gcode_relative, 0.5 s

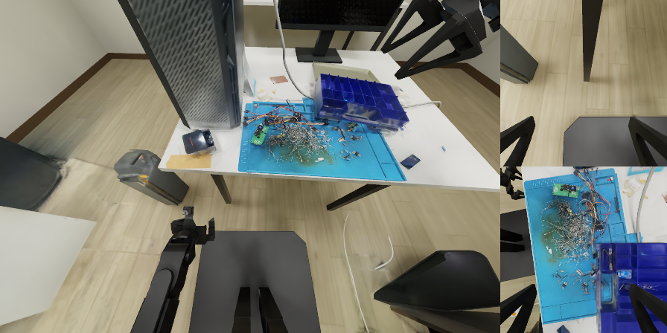R 533 -249 223, 10 44 -89, 98 -21 0, 99. L 309 222 -233, 65 0 -76, -1 -100 0, 99. Base. Camera 220 27 349, 50 0 -87, 0 -100 0

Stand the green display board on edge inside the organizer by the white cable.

M100 (base) 24.3 5.3 0.0
